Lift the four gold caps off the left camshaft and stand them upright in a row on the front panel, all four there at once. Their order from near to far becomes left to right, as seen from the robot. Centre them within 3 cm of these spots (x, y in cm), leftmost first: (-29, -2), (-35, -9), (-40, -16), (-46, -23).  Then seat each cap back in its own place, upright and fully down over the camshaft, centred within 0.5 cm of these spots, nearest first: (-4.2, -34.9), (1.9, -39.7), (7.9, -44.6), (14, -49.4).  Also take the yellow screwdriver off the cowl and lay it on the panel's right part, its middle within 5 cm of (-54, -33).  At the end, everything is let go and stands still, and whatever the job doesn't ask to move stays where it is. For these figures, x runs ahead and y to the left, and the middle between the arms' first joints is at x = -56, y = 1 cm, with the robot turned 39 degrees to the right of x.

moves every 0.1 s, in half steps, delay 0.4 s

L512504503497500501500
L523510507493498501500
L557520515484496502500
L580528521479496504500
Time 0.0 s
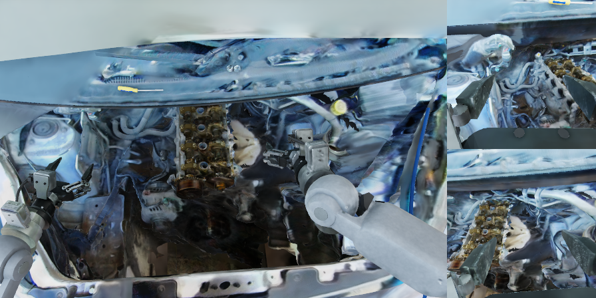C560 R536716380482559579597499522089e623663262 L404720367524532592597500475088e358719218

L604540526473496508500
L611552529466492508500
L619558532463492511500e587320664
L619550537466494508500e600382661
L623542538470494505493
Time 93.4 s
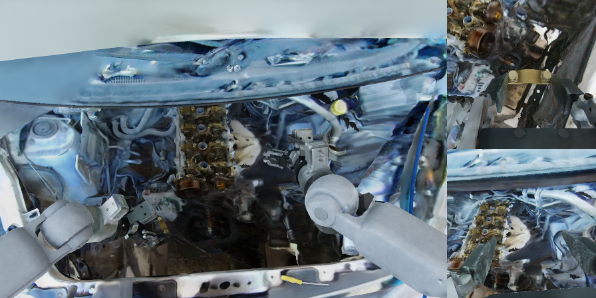C560 R536716380482559579597499522089e623663262 L461745335548583528554497416054e373652248

L514506601499452502490
L520506604502452501490
L519508605502452501490
L520524602502452501490
L519534605502452501490
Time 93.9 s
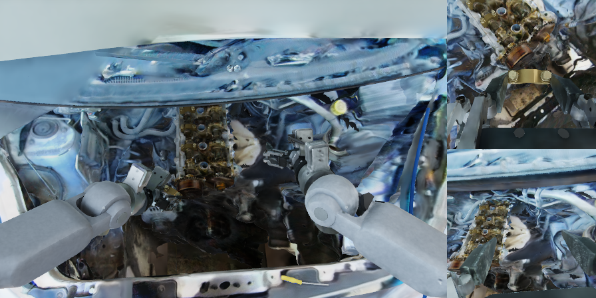C560 R536716380482559579597499522089e623663262 L465747360530584545586497449054e393639267

L514566590500458500490e531584613
L513588583500462500490e504620614
L512604548497474497490
L512598529499486497490
L500568515500494500490e488570538
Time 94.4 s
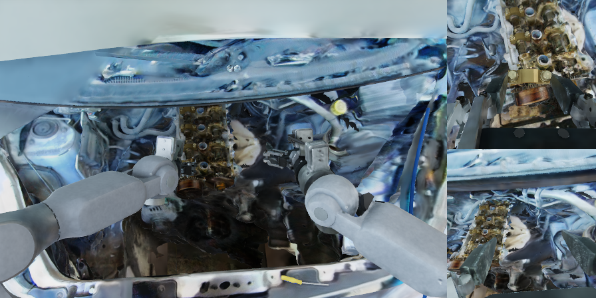C560 R536716380482559579597499522089e623663262 L469754385507583555599499489054e412643289

L497546507e471568527
L501520503
L504506502
L501496503
hold
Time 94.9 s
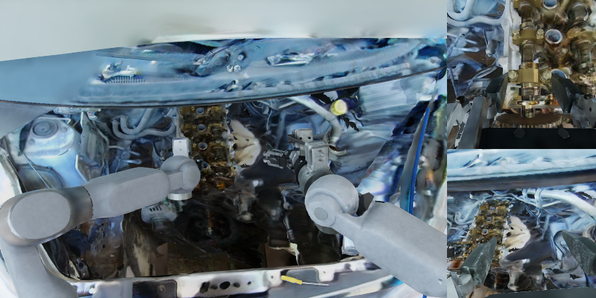C560 R536716380482559579597499522089e623663262 L470775393500584555600499503054e413662305

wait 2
L498508499
L498518499
L499526497e476546510
L499528497e471558512
L504522495499498497505
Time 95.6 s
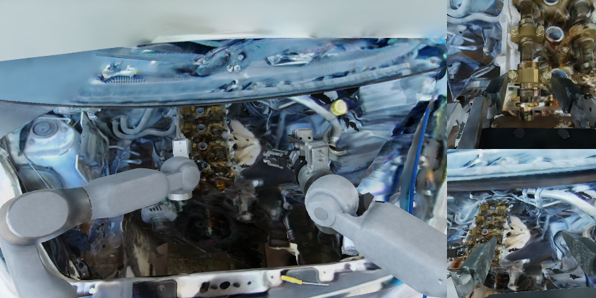C560 R536716380482559579597499522089e623663262 L470776393500584555600498502054e410668306

L505512498
Le486524503
Le487522501
hold
hold
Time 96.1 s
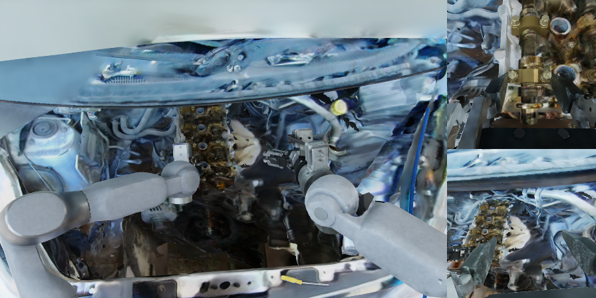C560 R536716380482559579597499522089e623663262 L470781392500584555600498503054e407675308

hold
hold
L502498501500500500525
L500498500500500500525
L501500498500500500520
L501500498500500500506
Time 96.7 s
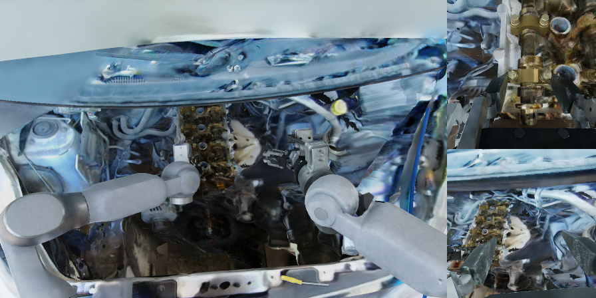C560 R536716380482559579597499522089e623663262 L470781392500584555600498503054e406677308

hold
hold
hold
hold
hold
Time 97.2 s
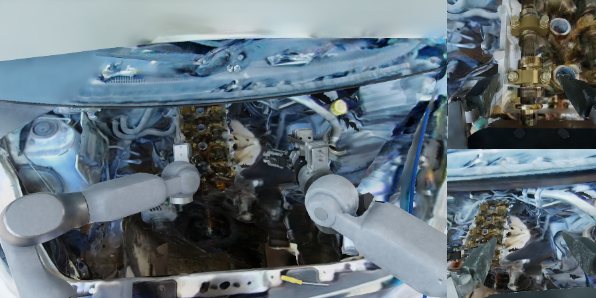C560 R536716380482559579597499522089e623663262 L470781392500584555600498503078e405677308

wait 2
L500486500
L500472500
L501436498503502499500e472494484
L501410492506504500500e461490475
L508406475518510499500
L513416458527518498500
L510452454520516500500
L508478464513512501500
L505494483506506502500
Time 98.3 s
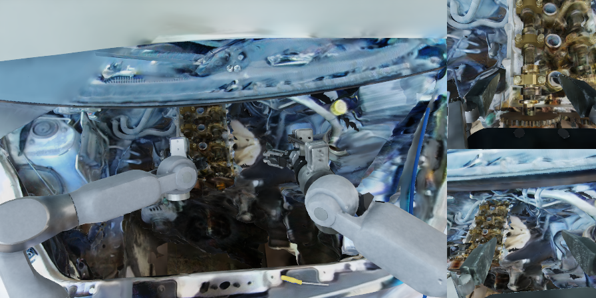C560 R536716380482559579597499522089e623663262 L470764391501580560600498501078e399674304

L500500494
Le496506500
Le496508500
hold
hold
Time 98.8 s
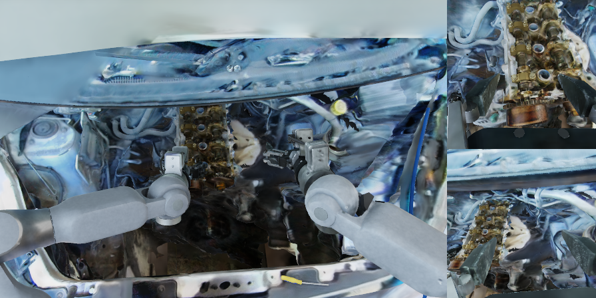C560 R536716380482559579597499522089e623663262 L471757385506573568600499492078e393671298

hold
hold
hold
hold
hold
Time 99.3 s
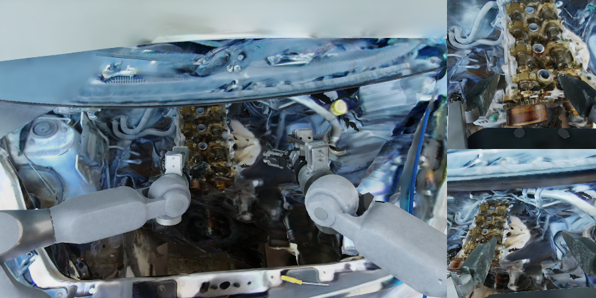C560 R536716380482559579597499522089e623663262 L471757385506573568600499492078e393671298

hold
hold
hold
hold
hold
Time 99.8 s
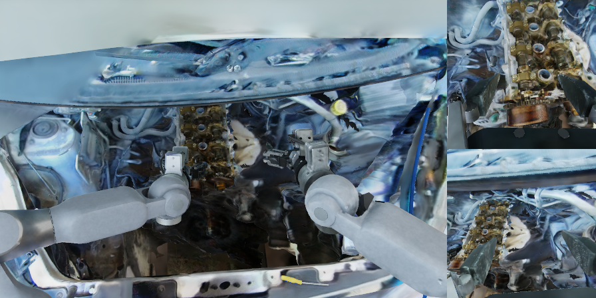C560 R536716380482559579597499522089e623663262 L471758385506573568600499492078e393672298

hold
hold
hold
hold
hold
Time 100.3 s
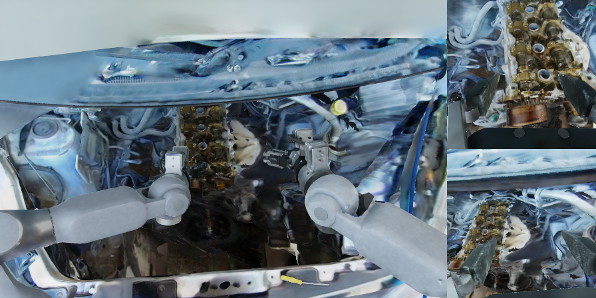C560 R536716380482559579597499522089e623663262 L471758385506573568600499492078e393672298

done
